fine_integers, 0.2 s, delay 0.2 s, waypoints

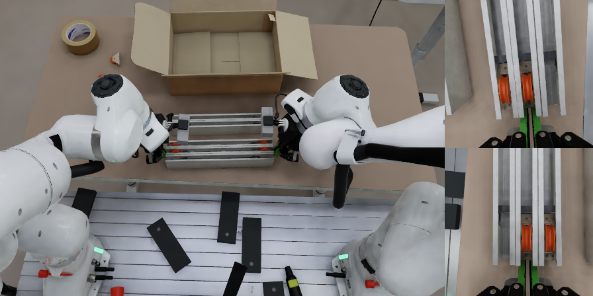R 278 -150 32, -2 36 -93, 100 6 0, 7. L 258 176 36, 1 -19 -98, -100 -6 0, 7. Camera -196 -9 1026, 43 1 -90, 4 -100 0
27781,-15030,3172,-19549,-20779,-3623,683,25780,17565,3635,21859,-20548,2086,666

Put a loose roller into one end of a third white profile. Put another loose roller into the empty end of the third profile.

28122,-20148,4820,-18057,-22276,-3053,3165,27029,21874,5081,23690,-18902,2057,3239
